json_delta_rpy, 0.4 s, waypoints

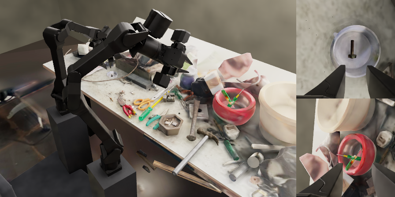R 267 -314 401, 78 -28 -56, -62 -17 -77, 24. L 320 347 73, 32 12 -94, 87 -42 24, 18. Camera -316 -891 872, 48 65 -59, 81 -59 0

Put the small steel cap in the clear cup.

{"right": {"position": {"x": -0.1, "y": 0.2, "z": 0.1}, "rotation": {"roll": -0.1, "pitch": -0.1, "yaw": 0.1}, "grip": 0.29}, "left": {"position": {"x": -8.2, "y": -3.4, "z": 27.1}, "rotation": {"roll": 0.1, "pitch": -0.2, "yaw": 0.0}, "grip": 0.22}}
